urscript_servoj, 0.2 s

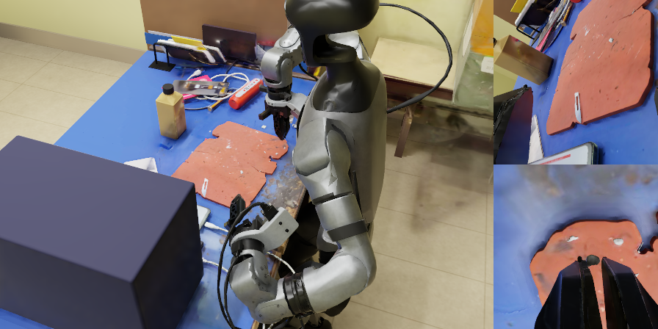R joints -76 -78 77 -51 -1 5 72, 130 -112 52, -14 7 -99, 30 95 2, 6. L joints 29 42 20 -1 -30 -78 -74, 112 159 85, 36 -92 -14, -58 -11 -81, 56. Camera -111 747 783, 26 -68 -68, -93 -36 0
servoj([-1.3238, -1.3565, 1.3393, -0.8939, -0.0155, 0.0931, 1.2634]) # right
rq_move(237) # right
servoj([0.5024, 0.7355, 0.3478, -0.0132, -0.5197, -1.3673, -1.2989]) # left
rq_move(75) # left

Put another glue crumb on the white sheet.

servoj([-1.3272, -1.2832, 1.2795, -0.7753, 0.1049, 0.2559, 1.1667]) # right
rq_move(255) # right
rq_move(79) # left
